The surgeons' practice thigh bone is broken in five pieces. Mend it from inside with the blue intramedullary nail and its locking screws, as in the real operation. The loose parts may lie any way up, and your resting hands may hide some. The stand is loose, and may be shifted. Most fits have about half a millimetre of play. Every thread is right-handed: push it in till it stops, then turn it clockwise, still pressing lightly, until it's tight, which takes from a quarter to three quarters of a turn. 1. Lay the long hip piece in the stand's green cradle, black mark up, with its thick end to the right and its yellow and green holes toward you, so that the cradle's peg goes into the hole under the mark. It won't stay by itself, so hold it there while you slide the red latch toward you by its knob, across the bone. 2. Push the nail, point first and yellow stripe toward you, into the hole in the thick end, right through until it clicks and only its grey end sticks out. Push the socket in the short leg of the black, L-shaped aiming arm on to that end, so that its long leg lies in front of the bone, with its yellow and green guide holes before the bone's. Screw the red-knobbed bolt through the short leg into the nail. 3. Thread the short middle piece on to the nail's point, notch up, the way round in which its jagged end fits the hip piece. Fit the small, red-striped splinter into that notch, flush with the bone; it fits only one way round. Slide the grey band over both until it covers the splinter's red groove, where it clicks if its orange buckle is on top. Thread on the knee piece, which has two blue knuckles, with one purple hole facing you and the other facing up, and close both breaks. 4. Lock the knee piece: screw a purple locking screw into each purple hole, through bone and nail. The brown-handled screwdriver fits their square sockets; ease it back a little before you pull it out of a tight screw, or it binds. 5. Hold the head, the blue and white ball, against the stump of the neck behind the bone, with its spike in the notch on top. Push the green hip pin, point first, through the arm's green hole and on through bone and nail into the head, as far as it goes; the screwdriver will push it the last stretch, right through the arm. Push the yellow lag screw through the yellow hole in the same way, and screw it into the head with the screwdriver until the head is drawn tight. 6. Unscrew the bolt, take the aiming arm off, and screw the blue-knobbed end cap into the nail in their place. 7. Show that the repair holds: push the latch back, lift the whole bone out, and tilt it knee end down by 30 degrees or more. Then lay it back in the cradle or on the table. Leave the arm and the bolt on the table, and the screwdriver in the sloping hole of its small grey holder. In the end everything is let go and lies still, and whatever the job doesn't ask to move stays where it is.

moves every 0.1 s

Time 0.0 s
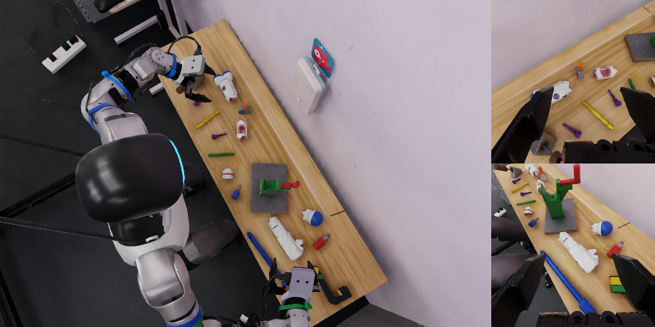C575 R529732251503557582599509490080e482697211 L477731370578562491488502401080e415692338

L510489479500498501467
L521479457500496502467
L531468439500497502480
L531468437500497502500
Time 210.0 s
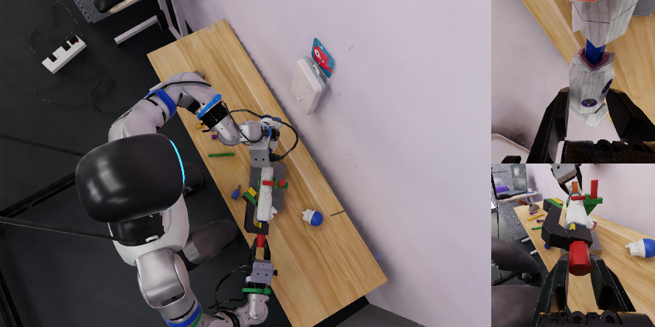C575 R511745265508520598599507490022e478703215 L518740338537588530407535511040e468686345

R500497509
R500497508
R500497507502499499490
R500497506502498499490
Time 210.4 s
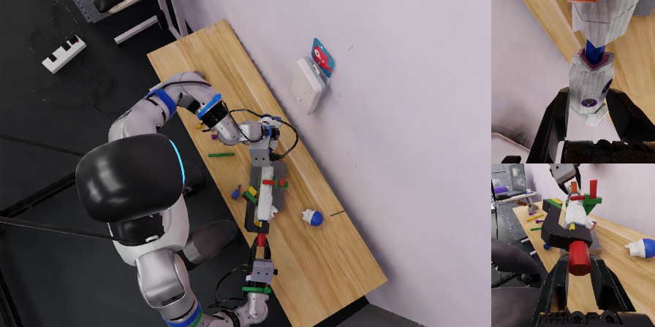C575 R511745266509520598599508489022e478703215 L518740338537588530407535511040e468686345

R500497506502498499490
R500497506
R499497506
R500497506
R499497506
R499497506
R499497506
R499497505
R499497506
R499497505
R500497504 L500501496498502500490
R501497503 L500501493497503499490
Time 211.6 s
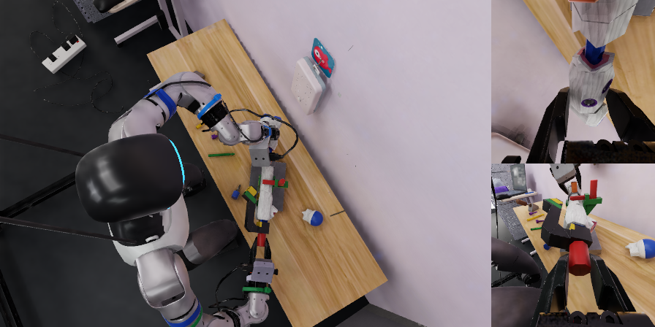C575 R511745266508520598599508490022e479703215 L518740338537588530407535511040e468686345

R501497503 L500501490497503499490
R501497503 L500501489498502499490
R501497504 L499501488
R501497504 L499501487
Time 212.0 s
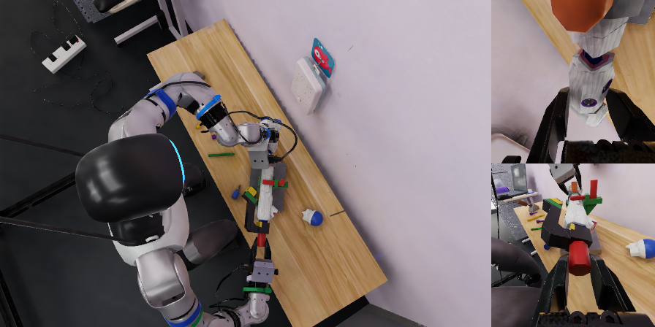C575 R511745266508520598599508490022e479703216 L518740336538588528408536512040e468686345

R501497504 L499501489
R501497503 L499501489
R501497503 L500501492
R500497503 L500500494
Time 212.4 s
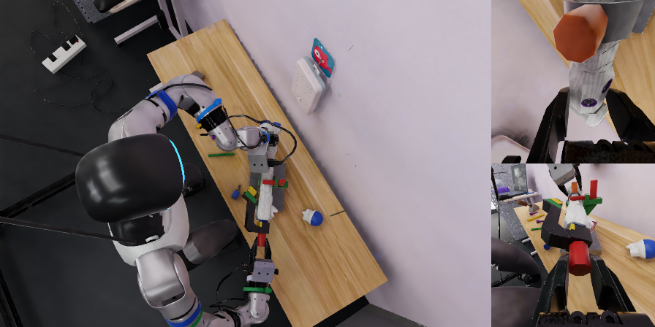C575 R511745266508520598599508490022e479703216 L518740334538588528408537511040e468687344

R500497503 L500500496
R500497503 L500500496
R500498503 L500501496
R500498503 L500501496
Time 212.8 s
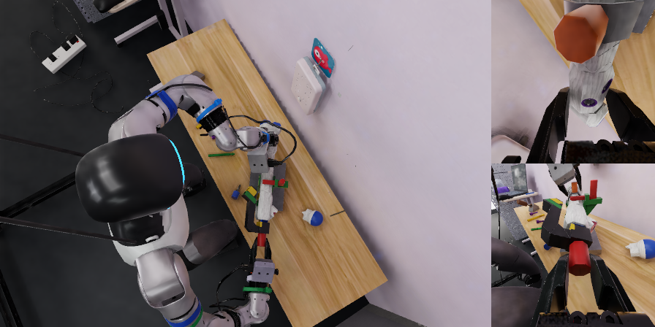C575 R511745266508520598599508490022e479703216 L518740334538588528408537511040e469687344

R500497503 L501500496
R500497503 L500500497
R500497503 L500500497
R500497503 L500500497
R500497503 L501500497
R500497503 L501500497
R500497503 L501500497
R500497503 L501500497
R500497503 L501501497
R500497503 L500501497
R501496504 L500501495499502501490
R501495506503500499490 L500501493
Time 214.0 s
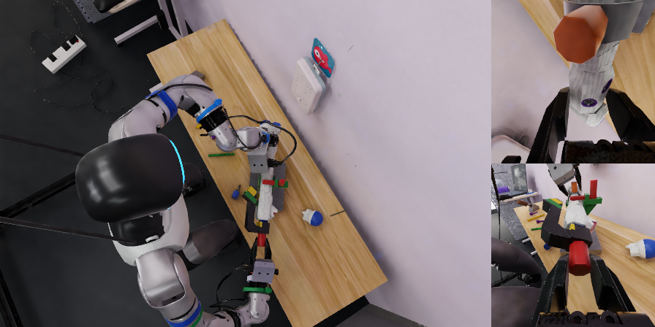C575 R511745266508520598599508490022e479703216 L517740333538588529408536511040e469687344

R501495507503500499490 L500502492498502501490
R502494508503500498490 L499502490498503501490
R502494510503499498490 L499502490498503501490
R502493511504499498490 L500502491498503501490
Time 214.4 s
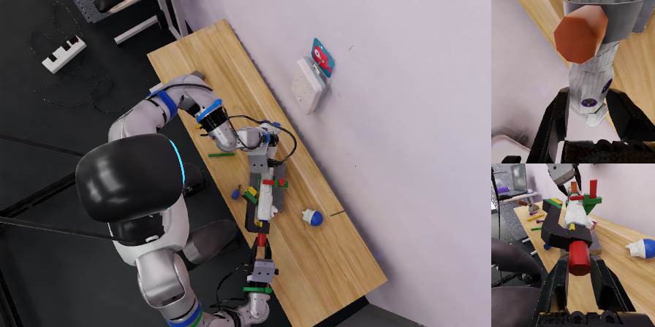C575 R511745266508520598599508490022e479703216 L517740334538588529407536511040e469687344

R502494510503499498490 L500502491498503501490
R502494510503499498490 L500502490498503501490
R501494510503499498490 L500502490498503501490
R502494510503499498490 L500502491498503501490
R502494510503499498490 L500502490498503501490
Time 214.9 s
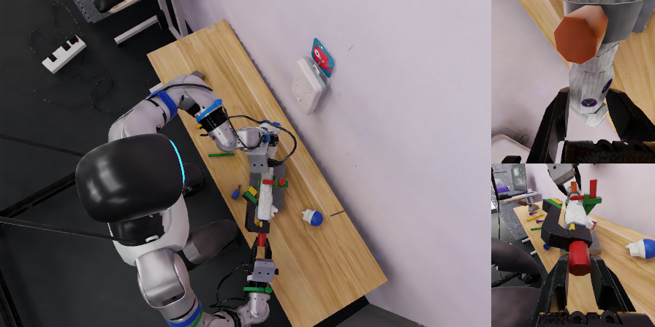C575 R511745266508520598599508490022e479703216 L517740334538588529407536511040e469687344

R501494510503499498490 L500502490498503501490
R501494510503499498490 L500502490498503501490
R501494509503499498490 L500502490498503501490
R501494509504499498490 L500502490498503501490
R501494509504499498490 L500502490498503501490
